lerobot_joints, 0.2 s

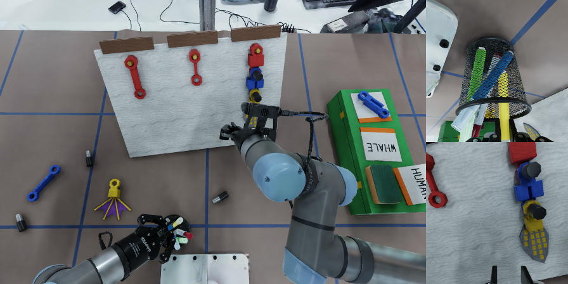R joints 21 -62 111 -80 66 80, 469 -102 181, 64 10 -77, -5 -99 -17, 35. L joints 5 -99 -107 -158 -56 -198, 212 77 118, 46 -66 -59, 84 54 5, 14. Camera 199 -14 797, 34 -2 -94, -1 -100 2
{"right_j1.pos": 20.6, "right_j2.pos": -62.0, "right_j3.pos": 111.2, "right_j4.pos": -80.3, "right_j5.pos": 66.4, "right_j6.pos": 79.8, "right_grip.pos": 39, "left_j1.pos": 5.2, "left_j2.pos": -99.4, "left_j3.pos": -106.6, "left_j4.pos": -157.8, "left_j5.pos": -55.9, "left_j6.pos": -198.1, "left_grip.pos": 16}

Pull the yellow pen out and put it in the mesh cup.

{"right_j1.pos": 20.1, "right_j2.pos": -52.2, "right_j3.pos": 102.6, "right_j4.pos": -74.1, "right_j5.pos": 52.4, "right_j6.pos": 67.1, "right_grip.pos": 36, "left_j1.pos": 5.2, "left_j2.pos": -99.6, "left_j3.pos": -106.5, "left_j4.pos": -157.8, "left_j5.pos": -55.9, "left_j6.pos": -198.2, "left_grip.pos": 0}
